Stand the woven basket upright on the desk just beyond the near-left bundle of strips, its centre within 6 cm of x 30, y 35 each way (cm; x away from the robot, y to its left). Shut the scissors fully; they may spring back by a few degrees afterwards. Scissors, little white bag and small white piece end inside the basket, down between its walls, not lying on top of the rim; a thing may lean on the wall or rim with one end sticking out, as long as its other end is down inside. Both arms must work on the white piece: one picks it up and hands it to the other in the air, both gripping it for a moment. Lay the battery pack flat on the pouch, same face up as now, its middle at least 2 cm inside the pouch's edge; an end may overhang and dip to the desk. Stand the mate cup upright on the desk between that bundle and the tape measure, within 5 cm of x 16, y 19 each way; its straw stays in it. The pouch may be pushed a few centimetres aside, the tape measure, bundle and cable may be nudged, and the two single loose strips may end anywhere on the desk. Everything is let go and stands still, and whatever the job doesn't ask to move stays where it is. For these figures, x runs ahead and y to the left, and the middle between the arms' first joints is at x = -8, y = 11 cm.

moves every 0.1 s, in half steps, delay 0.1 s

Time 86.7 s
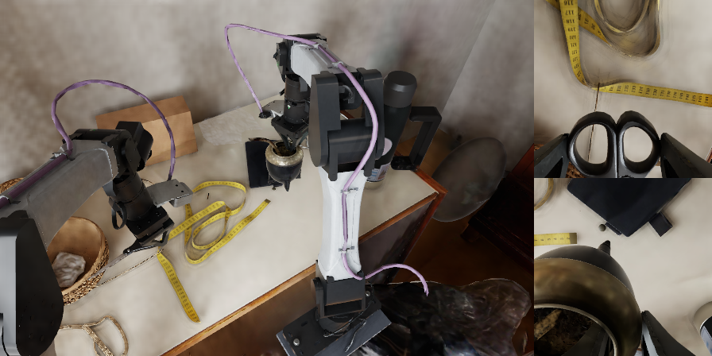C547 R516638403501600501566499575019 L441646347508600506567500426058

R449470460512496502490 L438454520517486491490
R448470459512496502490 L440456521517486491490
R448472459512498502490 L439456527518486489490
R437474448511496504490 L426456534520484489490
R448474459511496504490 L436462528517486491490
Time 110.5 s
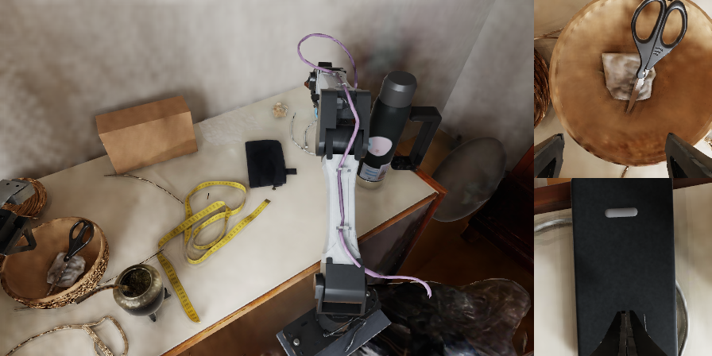C547 R563667449545587518536501407000 L382639336507598521597498476066

R483500506500492509500
R474500509502492508500
R474498509502494508500
R474498509502496508500
R475498507502496508500
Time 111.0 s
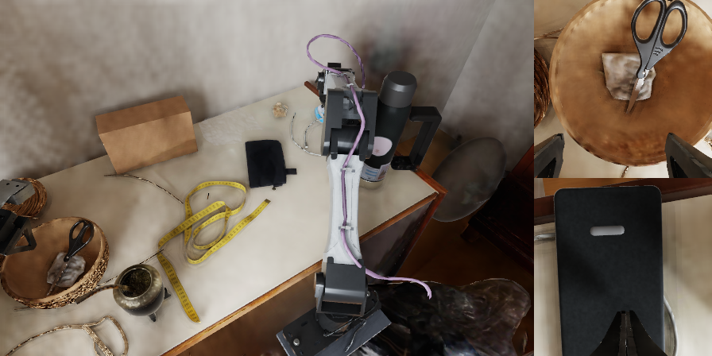C547 R565667448544588518537500407000 L382639336507598521597498476066

R475498507502496508500
R475496507502496508500
R475496507501496507500
R475496507501496507500
R475496507501496507500
R475494507503496506500
R475492507503496506500
R477492508503496506500
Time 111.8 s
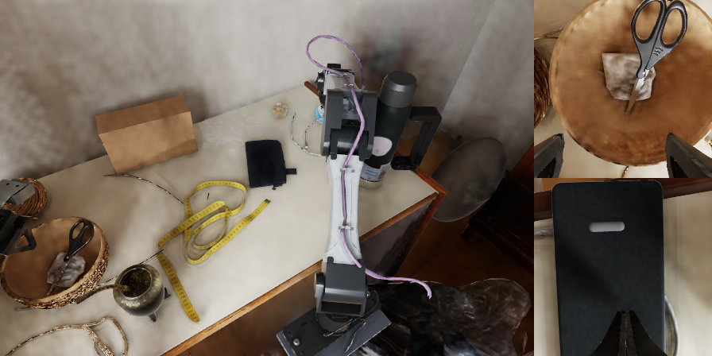C547 R564668448543588517537500407000 L382639336507598521597498476066

R482492508503496506500
R483492506504498505500
R484490507504498505500
R484490507504498505500
R484490507502498504500
R484490507504498505500
R484490507504498505500
R484492507502498504500
R484492507502498504500
R484490507504498505500
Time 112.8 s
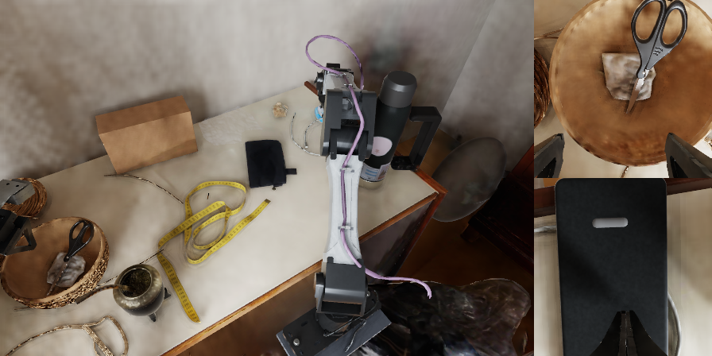C547 R564668449543589518538500407000 L382639336507598521597498476066

R483492506502498504500
R484494505
R484494505
R484494505
R492494509506498501540
R499494513507498499540
R506494515509498496540
R505492512506498497540
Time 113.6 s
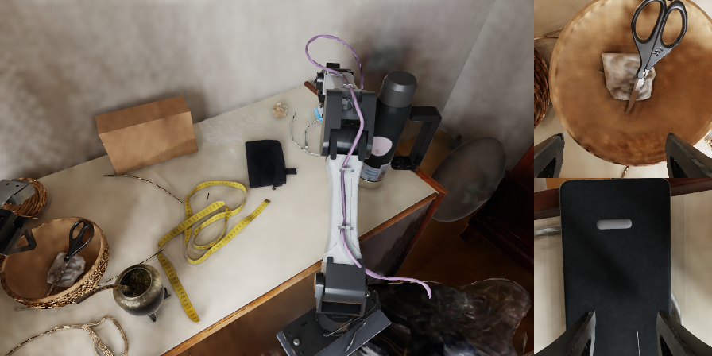C547 R564668450543588520538502408047 L382639336507598521597498476066

R510492510506498494540
R514488512508498493524
R520488514509498492507
R522488510508500491500
R519480511508500491500
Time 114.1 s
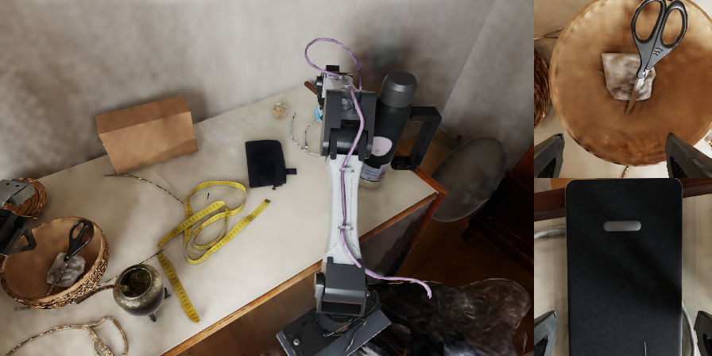C547 R564670451544587521540502408089 L382639336507598521597498476066

R515476511508502493500
R512478507506502494500
R510478506506502494500
R510480506505502496500
R510480506505502496500
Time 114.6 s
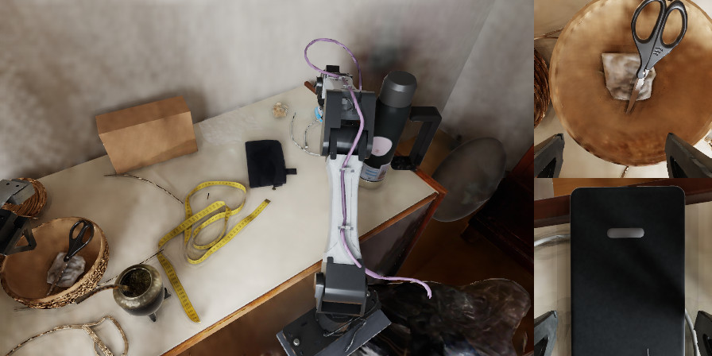C547 R565669451545586522540503408089 L382639336507598521597498476066

R510480506505502496500
R509480505506500497500
R509480505506502497500
R509480505505502496500
R509478505505502496500
R509478505505502496500
R511478504505502496500
R511478504505502496500
R511478504505502496500
R509478505505502496500
R509478505506502497500
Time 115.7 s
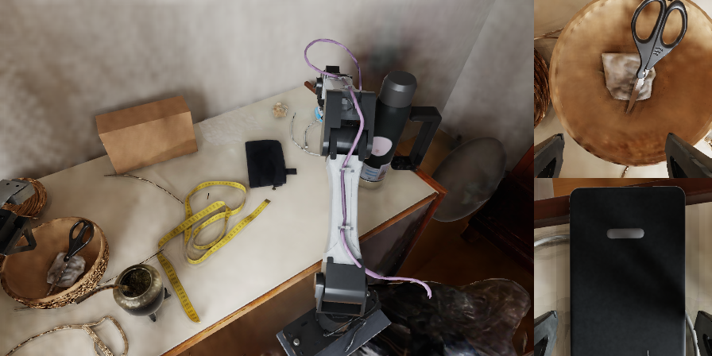C547 R565670451546586522540503408089 L382639336507598521597498476066

R506478506
R506478506
R507480504
R507480504
R503484502502500501500
R500490500501500503500
R498498499499500506500
R494504499497500510500
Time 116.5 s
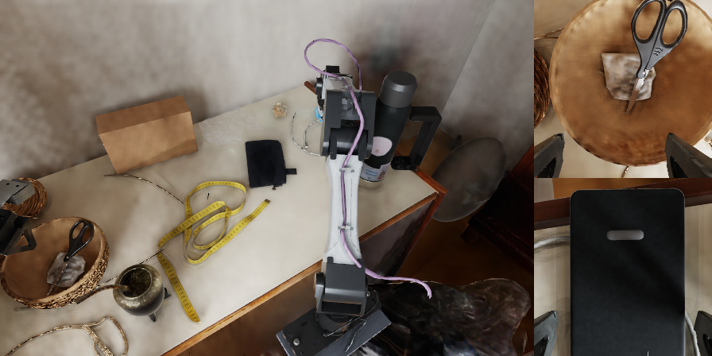C547 R565669451546586522540502408089 L382639336507598521597498476066

R491510500496500511500
R494514499494500510500
R494524494494502510500
R497526494495502509500
R498524492495502509500
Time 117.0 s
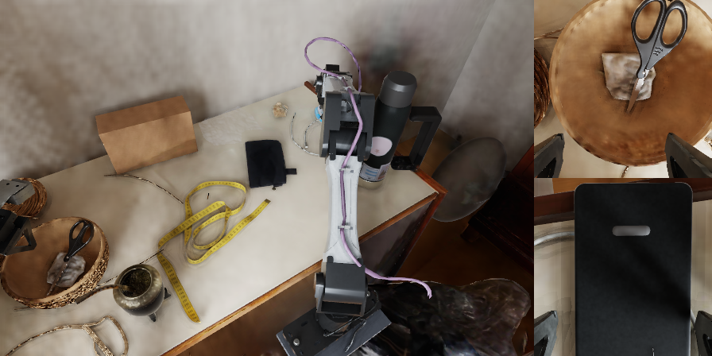C547 R564670452544588521541502409089 L382639336507598521597498476066

R500522496498502508500
R502520497499502506500
R501516498499502506500
R501514498500502504500
R501514498
